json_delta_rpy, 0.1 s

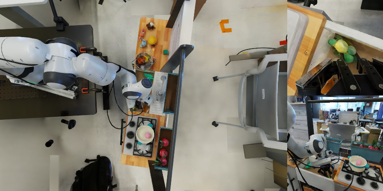R 597 -222 -58, -24 -40 -88, -26 90 -34, 19. Camera 660 -190 1092, 0 4 -100, 100 -2 0

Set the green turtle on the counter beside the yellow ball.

{"arm": {"position": {"x": 3.9, "y": 4.3, "z": 8.2}, "grip": 0.00}}
